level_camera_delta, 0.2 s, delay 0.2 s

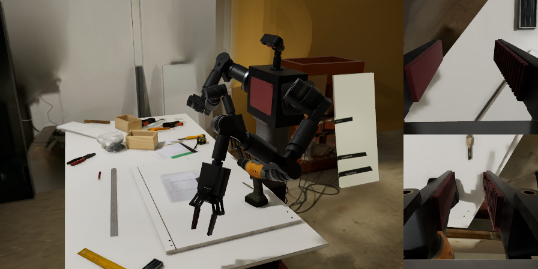R 211 698 1568, 29 85 -44, 84 0 54, 29. L 1 704 1007, -23 91 -36, -84 0 54, 54. Camera 851, 0 34 94, 100 0 0

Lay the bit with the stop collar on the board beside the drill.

R498491502500501500501 L500500500500500500502
